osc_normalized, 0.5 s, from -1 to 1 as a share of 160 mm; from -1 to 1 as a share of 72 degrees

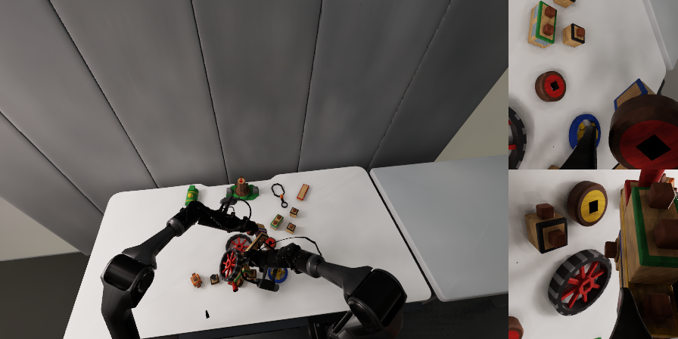R 241 -36 143, 27 63 -73, 7 75 66, 31. L 338 -47 207, 0 -79 -61, -41 -56 72, 67. Camera -75 -47 1007, 65 -4 -76, -9 -100 -3

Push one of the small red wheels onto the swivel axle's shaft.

[0.000, 0.000, 0.000, 0.000, 0.000, 0.000, 1.00, -0.005, -0.005, 0.001, -0.001, 0.004, -0.005, 0.46]
